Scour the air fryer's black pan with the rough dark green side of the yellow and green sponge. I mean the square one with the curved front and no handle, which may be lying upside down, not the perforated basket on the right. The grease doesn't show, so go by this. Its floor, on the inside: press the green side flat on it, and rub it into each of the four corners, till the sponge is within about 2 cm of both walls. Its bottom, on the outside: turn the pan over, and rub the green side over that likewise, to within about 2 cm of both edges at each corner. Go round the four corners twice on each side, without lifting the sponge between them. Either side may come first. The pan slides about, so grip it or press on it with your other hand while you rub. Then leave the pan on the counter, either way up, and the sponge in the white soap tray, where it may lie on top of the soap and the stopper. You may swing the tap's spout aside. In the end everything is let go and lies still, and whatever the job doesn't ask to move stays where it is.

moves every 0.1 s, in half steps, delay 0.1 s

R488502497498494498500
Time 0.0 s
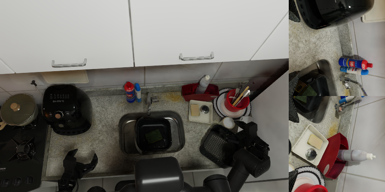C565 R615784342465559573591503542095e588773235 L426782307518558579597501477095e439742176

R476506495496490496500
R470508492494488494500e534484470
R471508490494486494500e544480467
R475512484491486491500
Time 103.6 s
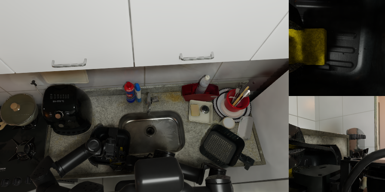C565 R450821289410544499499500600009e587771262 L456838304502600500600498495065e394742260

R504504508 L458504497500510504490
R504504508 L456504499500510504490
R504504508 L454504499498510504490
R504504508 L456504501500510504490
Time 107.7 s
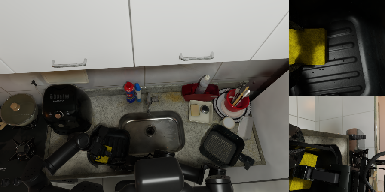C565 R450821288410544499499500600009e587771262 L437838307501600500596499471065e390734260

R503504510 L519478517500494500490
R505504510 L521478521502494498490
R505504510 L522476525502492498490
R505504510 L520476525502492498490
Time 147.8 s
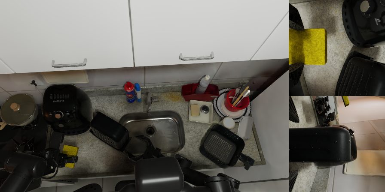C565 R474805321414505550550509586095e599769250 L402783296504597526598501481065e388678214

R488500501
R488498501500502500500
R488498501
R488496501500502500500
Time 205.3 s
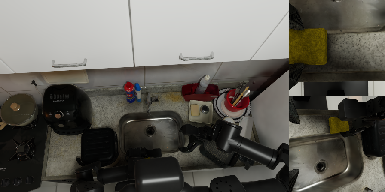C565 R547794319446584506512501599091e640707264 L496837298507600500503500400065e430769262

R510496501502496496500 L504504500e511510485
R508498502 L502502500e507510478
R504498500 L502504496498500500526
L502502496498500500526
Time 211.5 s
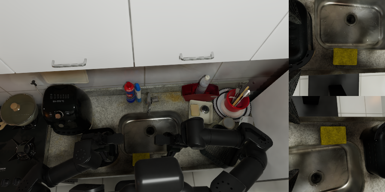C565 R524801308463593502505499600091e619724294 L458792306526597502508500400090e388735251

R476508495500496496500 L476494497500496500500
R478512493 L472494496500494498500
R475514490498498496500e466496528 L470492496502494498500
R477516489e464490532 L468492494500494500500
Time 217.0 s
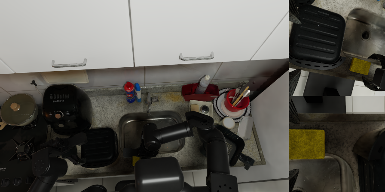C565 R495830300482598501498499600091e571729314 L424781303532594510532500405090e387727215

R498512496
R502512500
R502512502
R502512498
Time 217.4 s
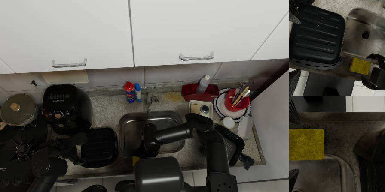C565 R495833300482598501498499600091e571732313 L424781303532594510532500405090e387727215

R500510498
R500510498
R500510500
R500510500
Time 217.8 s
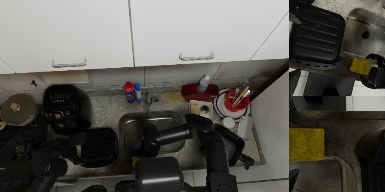C565 R495835299482598501498499600091e571733312 L424781303532594510532500405090e387727215

R500508500e502516492
R500508500e505518490
R500510496
R502510500
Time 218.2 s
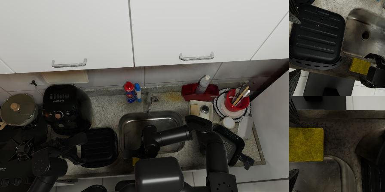C565 R494837299482598501498499600091e571735311 L424781303532594510532500405090e387727215

R502510500
R502508500
R500504498500500500464
R500502500500500500464
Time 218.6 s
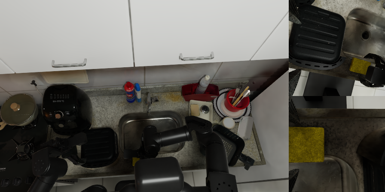C565 R495838299482598501498499600089e571736311 L424781303532594510532500405090e387727215

R500500502500500500468
R500500502500500500482
R500500502500500500491
R500500502500500500491
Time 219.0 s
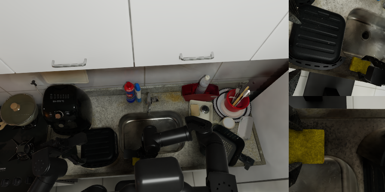C565 R495838299482598500498499600065e572736311 L424781303532594510532500405090e387727215

R500500502500500500491
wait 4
R512458507
R525414514
R542406533
R557422546
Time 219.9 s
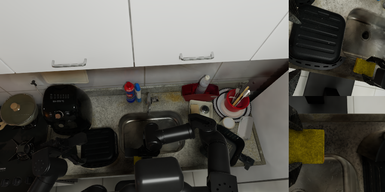C565 R498829300482598500498500600065e575732312 L424781303532594510532500405090e387727215

R554454535
R536476526e536458506
R529488516e526464506
R529488518
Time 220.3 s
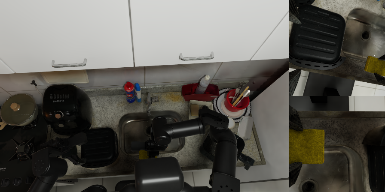C565 R506821306482598500498500600065e585724314 L424781303532594510532500405090e387727215

R527488518
R527490516
R527490516
R525492512
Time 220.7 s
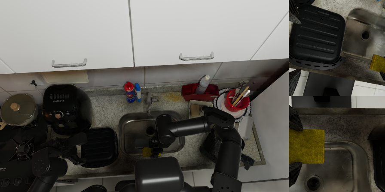C565 R512819310482598500498499600065e589719314 L424781303532594510532500405090e387727215

R523492511
R525492512e524474497
R527490514e524472497
R529490518
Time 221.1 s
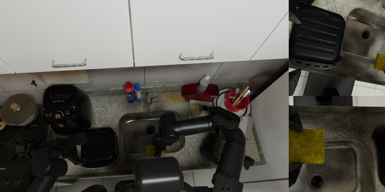C565 R516818312482598500498500600065e593716313 L424781303532594510532500405090e387727215

R527490516
R527490514
R527490514
R525492514
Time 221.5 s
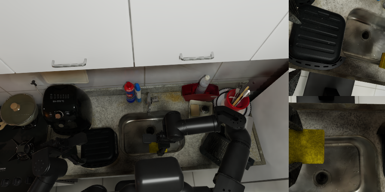C565 R521816315482598500498499600065e598713312 L424781303532594510532500405090e387727215

R525492514
R527490512
R527490514
R527490514
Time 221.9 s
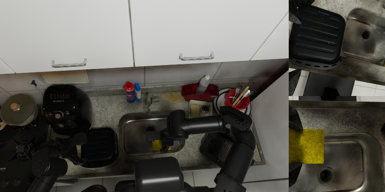C565 R526815318482598500498499600065e602710311 L424781303532594510532500405090e387727215

R527490514
R527490514
R527492514
R525492514
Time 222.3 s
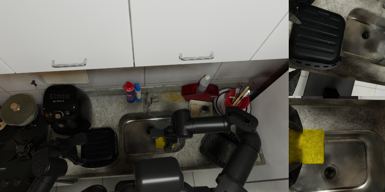C565 R531813321482598500498499600065e606707309 L424781303532594510532500405090e387727215

R525492512
R525490514
R527490514
R525490514
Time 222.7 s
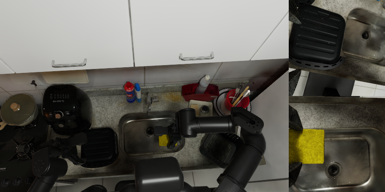C565 R536812324482598500498499600065e610705306 L424781303532594510532500405090e387727215

R525492512
R525492514
R527490514
R525490512
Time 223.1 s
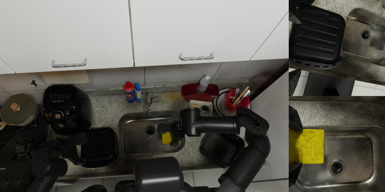C565 R541811327482598500498499600065e614702304 L424781303532594510532500405090e387727215

R525492514
R525494514
R527494516
R527492516
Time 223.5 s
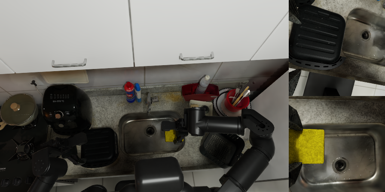C565 R545809330482598500498499600065e617700301 L424781303532594510532500405090e387727215

R527492516
R527494516
R527494516
R523494513
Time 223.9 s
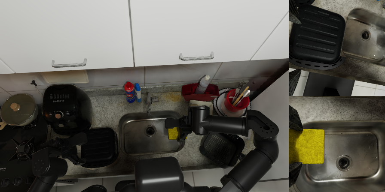C565 R550808333482598500498499600065e619699299 L424781303532594510532500405090e387727215

R523496515500504500490
R523498517
R525498520500504500490
R525498520
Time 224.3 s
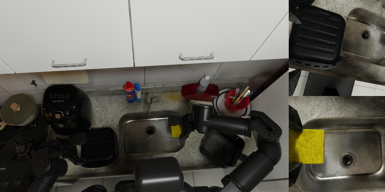C565 R555808336482598501499499600065e621698297 L424781303532594510532500405090e387727215

R525498518500504500490
R525498518
R525498518500504500490
R523500515
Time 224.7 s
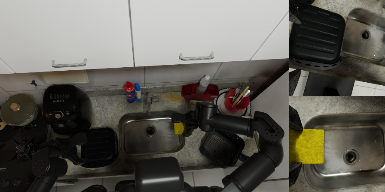C565 R559808340483598501501499600065e623698296 L424781303532594510532500405090e387727215

R523500515500504502490
R523502517500506502490
R525502520500506500490
R523502517
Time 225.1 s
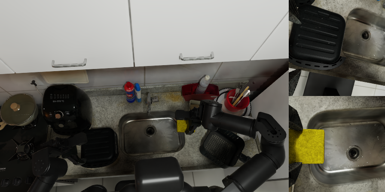C565 R564808344482598502503499600065e624698294 L424781303532594510532500405090e387727215

R523502517498504500490
R525502520
R523502519500504500490
R521502515500506500490
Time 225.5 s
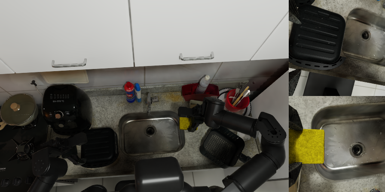C565 R568808348482598502505499600065e624698294 L424781303532594510532500405090e387727215

R521502515
R523502517
R525504518500504500490
R525504516500506500490
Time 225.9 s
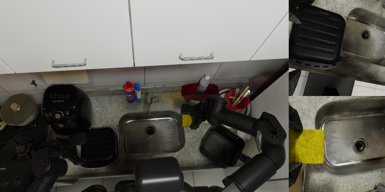C565 R573808352482598503507499600065e625698294 L424781303532594510532500405090e387727215

R523504515
R523504517498504500490
R523504517498506500490
R519504515
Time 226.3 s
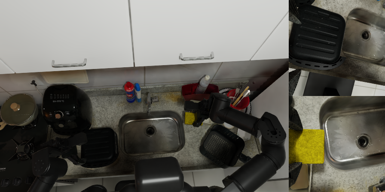C565 R577809356483598503510499599065e625699293 L424781303532594510532500405090e387727215

R519504515
R521506515500504500490
R523506515
R521506515498504502490
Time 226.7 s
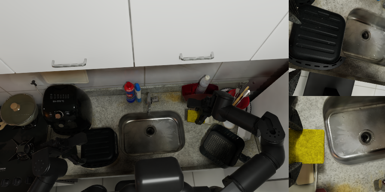C565 R582809359483598503512499599065e624699294 L424781303532594510532500405090e387727215

R521504517
R521506517500504500490
R521506517
R515504513500504500490
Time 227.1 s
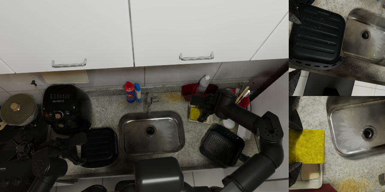C565 R586810363482598504515499599065e624700295 L424781303532594510532500405090e387727215

R515508515
R513512515
R515514517498504500490
R513512515
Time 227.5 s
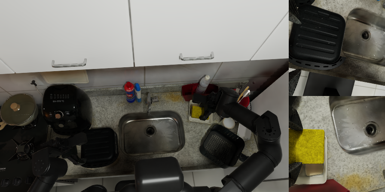C565 R590812367483598504516499599065e623701296 L424781303532594510532500405090e387727215

R509510515
R509510511
R509510511
R504508506
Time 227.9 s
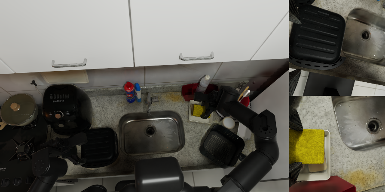C565 R593814370483598504517499598065e621703298 L424781303532594510532500405090e387727215

R500508504
R500510504
R500512506
R500512504
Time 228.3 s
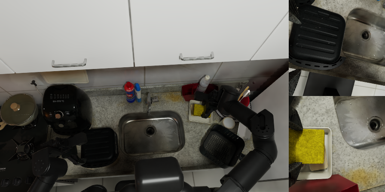C565 R594815371483598504517499598065e620704299 L424781303532594510532500405090e387727215

R498510504
R500508504
R498508504500502502490
R498508502
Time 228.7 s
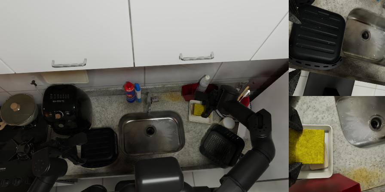C565 R595817372483598504518499598065e619705300 L424781303532594510532500405090e387727215

R498510502
R498508504
R498508504
R498508504
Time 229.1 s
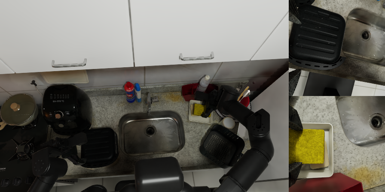C565 R595819373483598504518499598065e618707300 L424781303532594510532500405090e387727215

R498508502
R498508502
R498508502
R496506502
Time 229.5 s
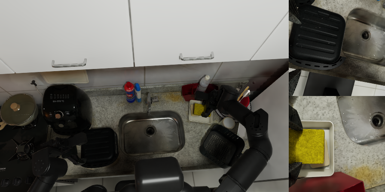C565 R596820374483598504518499598065e617708301 L424781303532594510532500405090e387727215

R494502500
R494500498
R494500498
R494500498
R496500498
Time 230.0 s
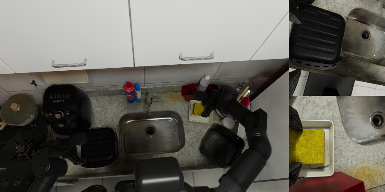C565 R596821374483598504518499598065e616708301 L424781303532594510532500405090e387727215

hold
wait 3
R500504500
R500508500
R500510502
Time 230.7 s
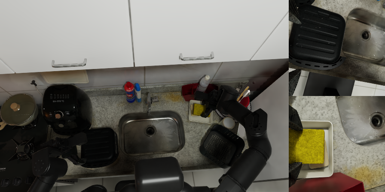C565 R595821374482598504518499598065e616708301 L424781303532594510532500405090e387727215

R498510504
R496508504
R496506502
R496506502
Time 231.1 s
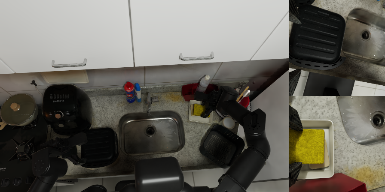C565 R595823374483598504519500598065e616710302 L424781303532594510532500405090e387727215

R498508502
R498510502
R498510504
R496510504
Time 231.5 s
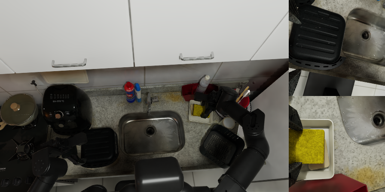C565 R595825374483598504519500598065e615710302 L424781303532594510532500405090e387727215

R496510502
R496510502
R498508502
R498508502
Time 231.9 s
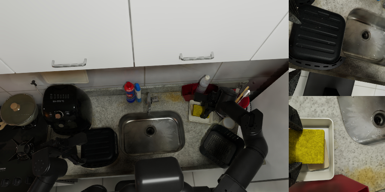C565 R595827374483598504519500598065e614712302 L424781303532594510532500405090e387727215

R498508502
R496508502
R496508504
R496510504
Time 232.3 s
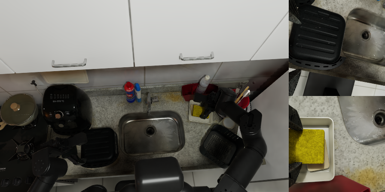C565 R595828374483598504519500598065e614713303 L424781303532594510532500405090e387727215

R498510502
R498510502
R498508502
R496510502
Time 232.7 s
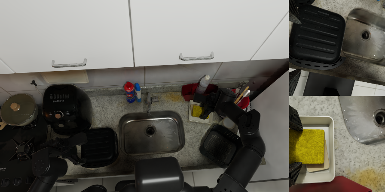C565 R595830374483598504519500598065e613714303 L424781303532594510532500405090e387727215

R496510502
R498510502
R498508502
R498508502
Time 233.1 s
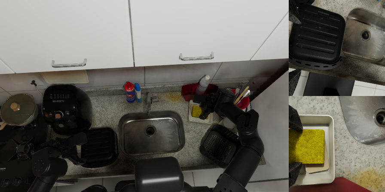C565 R595832374483598504519500598065e612715303 L424781303532594510532500405090e387727215

R496510502
R496510502
R500500500
R500500500
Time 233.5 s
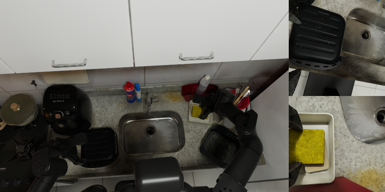C565 R595833375482598504519499598065e611716304 L424781303532594510532500405090e387727215

hold
hold
hold
hold
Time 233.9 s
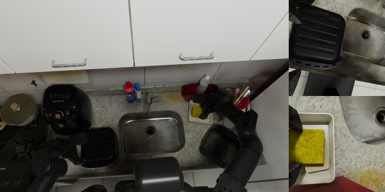C565 R595833375482598504519499598065e611716304 L424781303532594510532500405090e387727215

R498502500500500500524
R498502500500500500524
R500500500500500500519
R502498500500500500509
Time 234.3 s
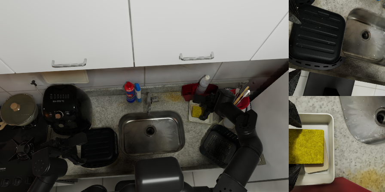C565 R595833375482598504518499598082e611716304 L424781303532594510532500405090e387727215

R502498502
R500498502
hold
hold
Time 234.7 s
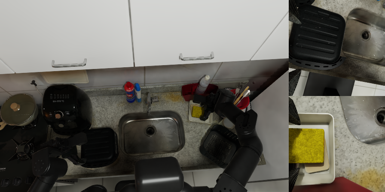C565 R595833375482598504518499598088e612716304 L424781303532594510532500405090e387727215

R500474500
R500448498
R502432498
R500430498
R495428486
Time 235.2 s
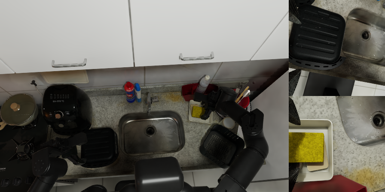C565 R595824374482598503518500598088e616710301 L424781303532594510532500405090e387727215

R491424475
R486422463
R481420455
R477420450
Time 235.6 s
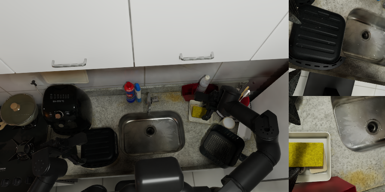C565 R592810367483598503519500598088e623701296 L424781303532594510532500405090e387727215

R477418450
R488448473
R496478494
R504498500
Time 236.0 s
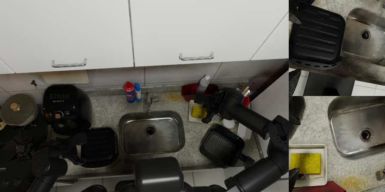C565 R588798359482598504518500598088e629695288 L424781303532594510532500405090e387727215

hold
hold
hold
hold
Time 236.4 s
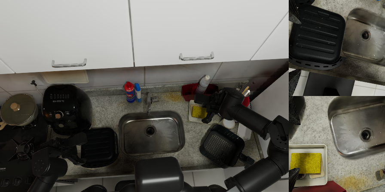C565 R588798359482598504518499598088e629695288 L424781303532594510532500405090e387727215

hold
hold
hold
hold
